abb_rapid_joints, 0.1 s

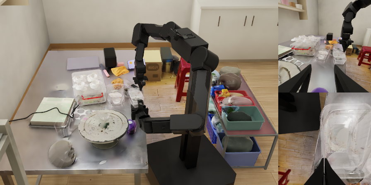R joints -39 69 91 -117 -34 18 49, 200 -273 72, 3 13 -99, 99 -11 1, 1. L joints 35 -42 -59 83 34 -54 25, 366 77 211, -1 -100 3, -100 1 0, 42. Camera 835 1418 1278, -29 -77 -56, -94 35 0
T_ROB_R: MoveAbsJ [-39.3,68.5,91.2,-117.0,-34.0,18.5,48.5], vmax, fine, tool0;
T_ROB_R: g_MoveTo 1.3;
T_ROB_L: MoveAbsJ [35.5,-41.8,-58.6,82.5,33.7,-53.9,25.2], vmax, fine, tool0;
T_ROB_L: g_MoveTo 42.3;

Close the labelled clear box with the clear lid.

T_ROB_R: MoveAbsJ [-38.6,67.3,91.5,-117.1,-33.1,17.7,48.6], vmax, fine, tool0;
T_ROB_R: g_MoveTo 0.0;
T_ROB_L: g_MoveTo 43.0;
